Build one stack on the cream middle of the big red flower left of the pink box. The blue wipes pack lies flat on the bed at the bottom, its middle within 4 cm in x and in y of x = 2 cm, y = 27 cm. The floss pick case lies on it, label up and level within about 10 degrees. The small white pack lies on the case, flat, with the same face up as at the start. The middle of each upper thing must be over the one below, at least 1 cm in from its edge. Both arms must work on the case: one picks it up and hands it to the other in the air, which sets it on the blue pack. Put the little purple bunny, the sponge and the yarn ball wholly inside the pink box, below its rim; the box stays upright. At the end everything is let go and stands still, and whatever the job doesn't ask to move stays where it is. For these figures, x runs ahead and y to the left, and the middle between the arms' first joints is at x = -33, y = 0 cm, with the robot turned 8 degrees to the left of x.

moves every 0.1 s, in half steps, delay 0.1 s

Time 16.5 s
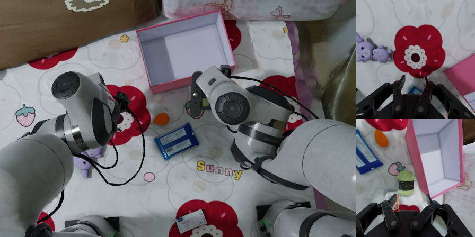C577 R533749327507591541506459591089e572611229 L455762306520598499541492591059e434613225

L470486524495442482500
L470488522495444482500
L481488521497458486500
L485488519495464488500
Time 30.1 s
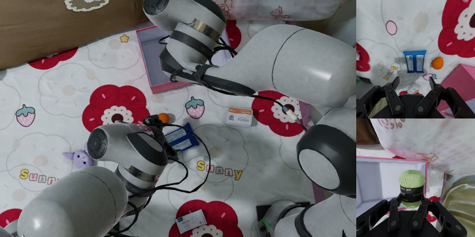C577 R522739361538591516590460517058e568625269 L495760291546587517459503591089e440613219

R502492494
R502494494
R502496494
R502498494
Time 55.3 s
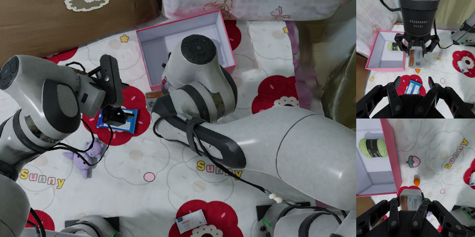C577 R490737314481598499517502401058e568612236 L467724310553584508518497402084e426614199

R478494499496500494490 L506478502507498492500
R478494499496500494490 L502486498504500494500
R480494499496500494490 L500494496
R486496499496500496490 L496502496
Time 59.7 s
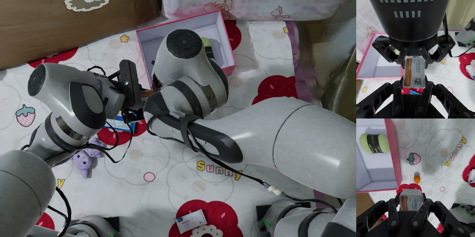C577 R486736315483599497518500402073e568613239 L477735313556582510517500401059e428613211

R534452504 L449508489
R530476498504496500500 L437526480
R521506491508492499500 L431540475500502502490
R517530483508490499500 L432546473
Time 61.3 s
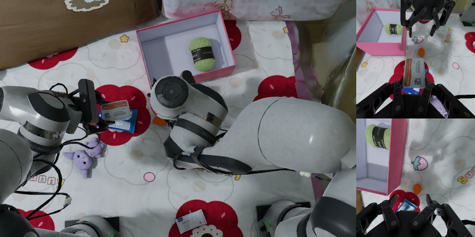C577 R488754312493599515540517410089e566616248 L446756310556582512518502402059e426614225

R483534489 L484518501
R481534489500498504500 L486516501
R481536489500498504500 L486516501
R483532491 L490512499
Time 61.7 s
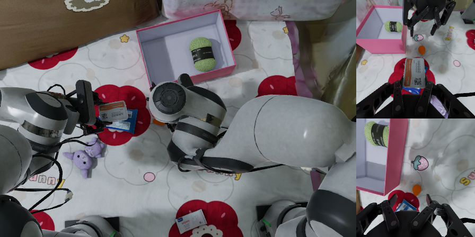C577 R488757312493598517542518411089e565617251 L444758310555582512518503402059e426614228

R483526491 L494510500
R482522493 L498506500
R484518493
R484516495
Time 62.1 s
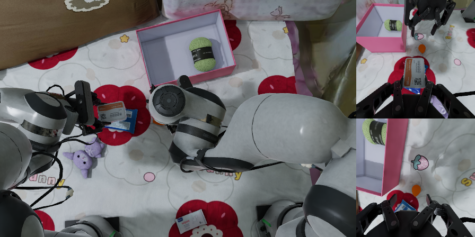C577 R487759311493598517543519412089e565617252 L443759310555582512518502402059e426614229

R484516495
R486516495
R490512495
R494506500 L504500498
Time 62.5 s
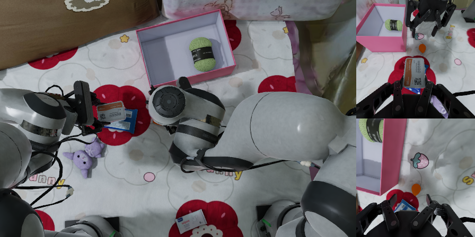C577 R486760310492598517542519411089e564618253 L442760310556582513518503402059e426614230

L504500500
hold
R500496500
R502496498
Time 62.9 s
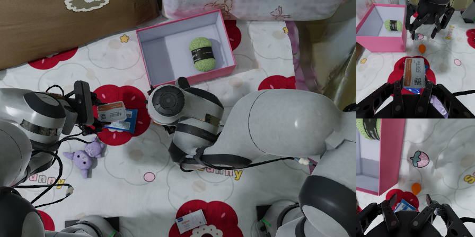C577 R485761311491598516542518411089e564619255 L443760310556582512518502402059e427614230

R502496498
R502496498
R504496498
R504496498
R504496498
R504496498
R504502498500510498487
R504508498500518498487
R504516498502528498487
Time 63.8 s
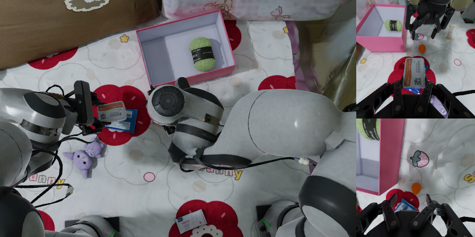C577 R485761310491598516540518410082e563619255 L443760310556582512518502402059e427614230

R506522498502534498500
R504536500500528498500
R502548500498518498500
R502564500496508498500
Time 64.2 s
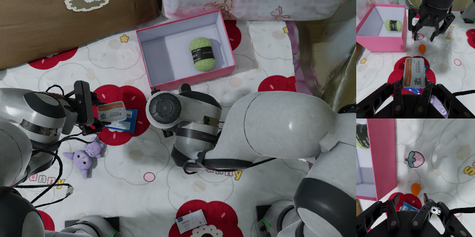C577 R486763310494598520526520406075e562619255 L443760310556582512518502402059e427614230

R498574504e453536541
R492574503e449536537
R490568503
R488556501
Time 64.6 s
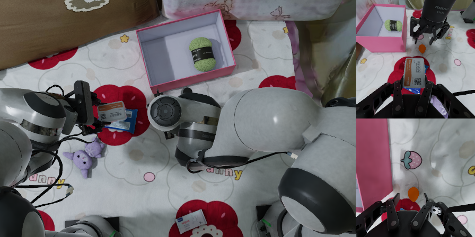C577 R487771310496598519524519405075e557622258 L443760310556582512518502402059e427614230

R490544503
R491532507e465520508
R493526508e466516500
R494522506
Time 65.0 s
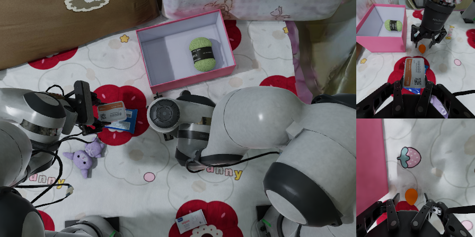C577 R486776310496598519523519405075e553625260 L443760310556582512518502402059e427614230

R494520502
R496518502498498500487
R498516504496500500487e476510496
R500516504496500500473e476508494
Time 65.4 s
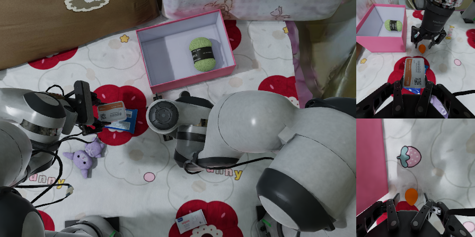C577 R486777310496598520523520405068e551625258 L443760310556582512518502402059e427614230

R498516502496498500486
R498516498498498500473
R502516500498498500486
R504512502498500500460
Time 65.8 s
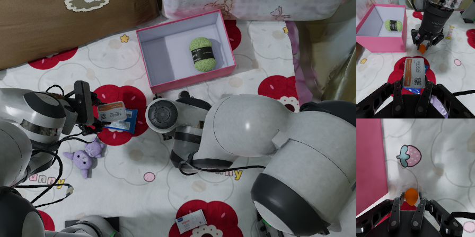C577 R486777310496598519523519405041e549625257 L443760310556582512518502402059e427614230

R504508504498500500466
R504504502500500500466e485502487 L502516502
R504504502500500500466e485502485 L506532506
R504496500 L504550504
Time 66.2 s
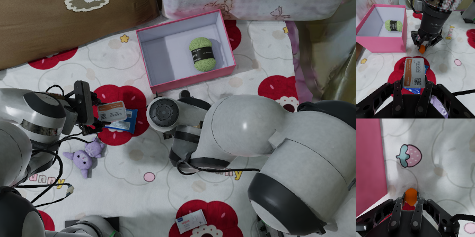C577 R486778311495598518523519405036e548626257 L443760310557581513518503402059e427615231

R504490494 L504562504
R504460494 L502562506
R504430494 L499558510
R505420492 L497544512
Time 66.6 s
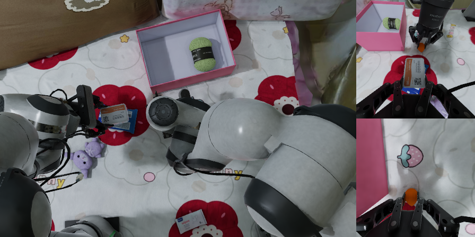C577 R485778311495598518523519405036e547625255 L444767309558580513518502402059e428616238

R509398491 L495532512
R513384489 L495524510
R519376487 L497520508
R521400485 L498516506
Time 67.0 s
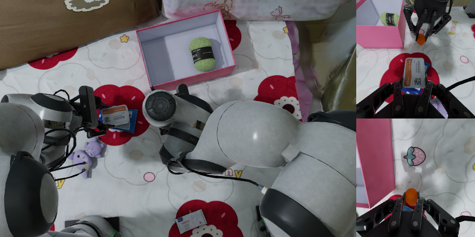C577 R483767312495598518523519405036e552622251 L444771310558581512518502402059e429618244

R528404494 L498514506
R532406504 L498514506
R533400514 L498514506
R531412518496486494490 L498514506
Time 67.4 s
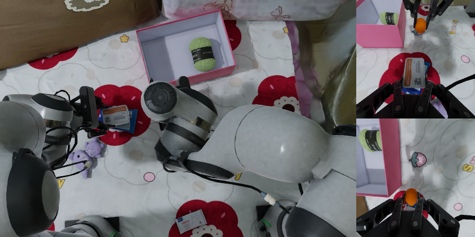C577 R484755314494598518523519405036e558617246 L444772310558581512518502402059e429619245

R525426518495472490490 L496514504
R519444517493460488490 L496512504
R515456519491456487490 L496510506
R513464521491452487490 L496510506
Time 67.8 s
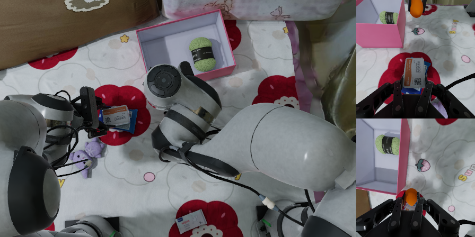C577 R487747318496599516538516409036e563615243 L444772310558581512518502402059e429619245

R512468525491452489490 L496510506
R510472527489452489490 L498508504500500504522
R508478529489452489490 L498506502500500502522
R506482532487452491490 L498502502500500500522
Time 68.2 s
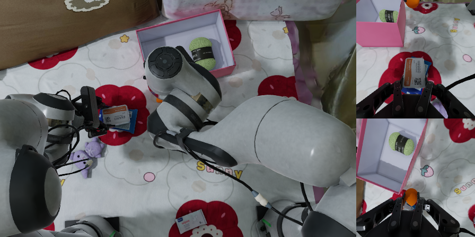C577 R490744322498599511561510421036e563615244 L444773311557581512518502402061e429619246

R506484534487450491490 L498500500500500500515
R505486538487450491490
R505488540486450493490
R504488538486454493490 L500468498
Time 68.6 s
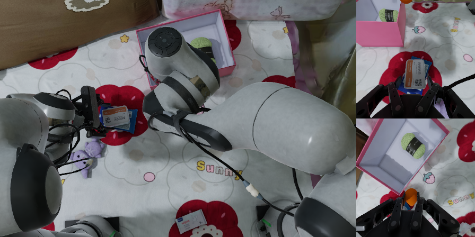C577 R492743327500600505580503440036e562617247 L444774311557582512518502402080e429619246

R504488536486456495490 L500438498
R502488528488466495490 L500428498
R500486526488468497490 L519412491498498504500
R502484526488468497490 L537404482498496506500
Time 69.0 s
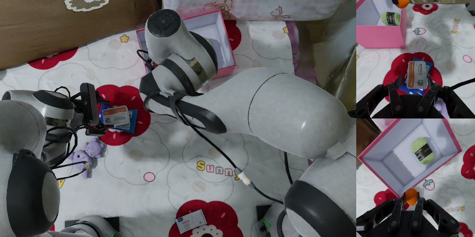C577 R493743333502600501591499459036e560619252 L444770313556582512518503402080e429618243

R502484524488468499490 L546410471495498508500
R502484526488470499490 L568430470493498514500
R502484526488470499490 L582454473491496519500
R502484526488468499490 L594472478488496525500
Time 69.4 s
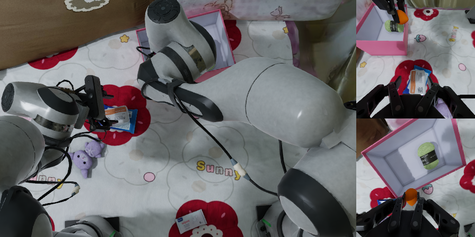C577 R494744337503600497597496475036e559621256 L450759314553584512519502402080e429615231

R502482526488468499490 L596486472488496525509
R502482526488468499490 L593494464490496525509
R502482526488468501490 L587498458492496524509
R501482520490478501490 L555496463495496518500
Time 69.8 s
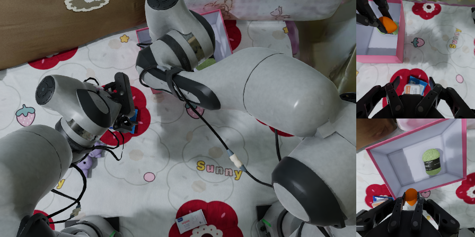C577 R496744341504600493600495493036e558623259 L466758312543590509521500402088e433614227

R501482520490478501490 L551494457495496516500
R501482520490476501490 L551494453495496516500
R503480522488470501490 L564492446495494518500
R501480518490478501490 L549490455497496516500
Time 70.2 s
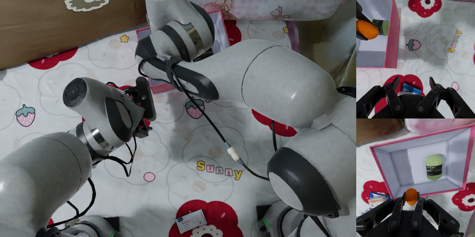C577 R496744344505599491600495506036e557625263 L476759307536593506523498403089e436614226

R501480520490480501490 L549490449497496516500
R501480518490480501490 L548490443497496516500
R503480520490478501490 L554490433497496518500
R503480516492484499490 L540488446499496514500
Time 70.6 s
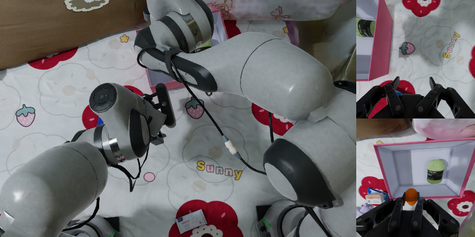C577 R497744347506599488598496518036e556627266 L486760301529596504524496403089e438614225

R501480510494492500490 L538488442501496514500
R500480504 L536488436501496514500
R500478500 L543490427501496518500
R502476500 L530488442501496514500
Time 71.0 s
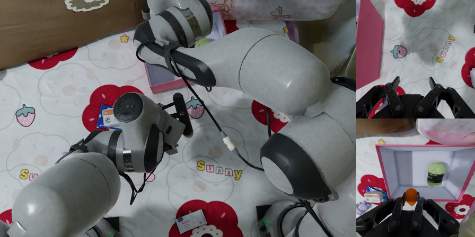C577 R497744348506599486597497523036e556628268 L495760293524597502526496403089e440614222

R502476500 L526488438501496514500
R504480502 L522490433501496516500
R504486502 L527492422501496518500
R506494500 L516490437501496514500
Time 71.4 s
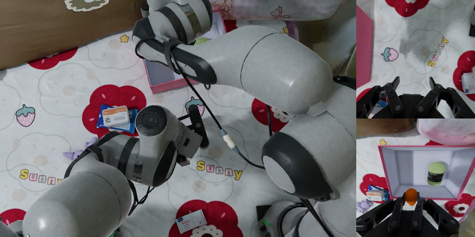C577 R497742348506599485597498523036e556629268 L503760284519598501527496404089e442614220

R504498498 L513488431501496516500
L507490426501496518500
L512490415501496520500
L502488434503496516500
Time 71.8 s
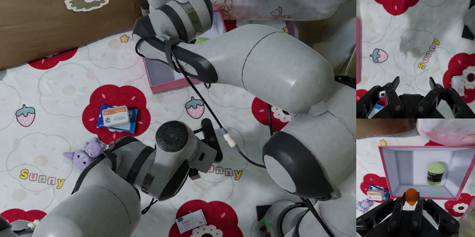C577 R497741349506599485597498523036e557629268 L509761274514599499528495404089e443614217

L498488432503496516500
L493488429503496518500
L493490417503494522500
L490490439505496518500
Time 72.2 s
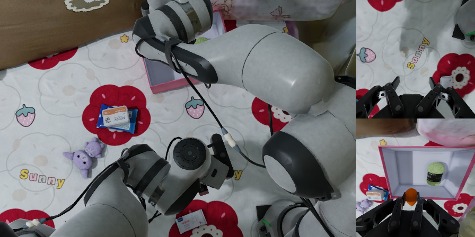C577 R497741349506599485597497524036e557629268 L513761262509600496530494405089e443614213

L486488437507496518500
L482488435505496520500
L481490423505494522500
L482488445507496518500
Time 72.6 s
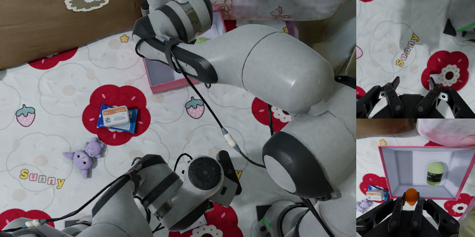C577 R497741349506599485597497524036e557629268 L514762250502600494531494405089e443614209

L478486444509496519500
L472486444509496519500
L470488442507496520500
L471486448509496519500
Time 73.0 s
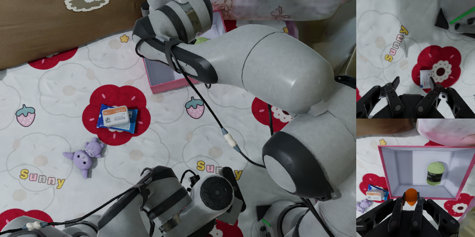C577 R497742348507599485597497524036e557628268 L514763239495600492532494406089e442614205

L471486458509496515500
L472486470509494513500
L471486478507494512500
L471486482507494511500
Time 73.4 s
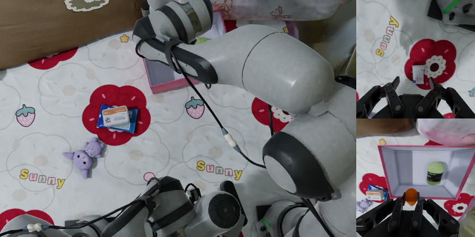C577 R497742348507599485597497524036e557628268 L512763231489599492533496406089e441614202

L473486486507494511500e477506454
L475486486507494509500
L477486488509494509500
L476486492510494507500
